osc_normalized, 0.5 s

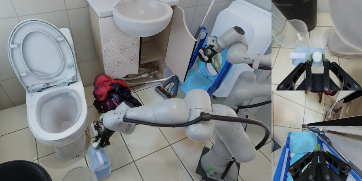R 335 -291 491, 49 -9 -87, 81 -31 49, 0. L 673 516 232, 35 56 -75, 85 -53 1, 39. Camera 221 913 1295, 32 -62 -72, -87 -49 4

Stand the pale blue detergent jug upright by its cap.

[0.000, 0.000, 0.000, 0.000, 0.000, 0.000, 1.00, -0.001, 0.001, 0.002, 0.000, 0.000, 0.000, 0.99]
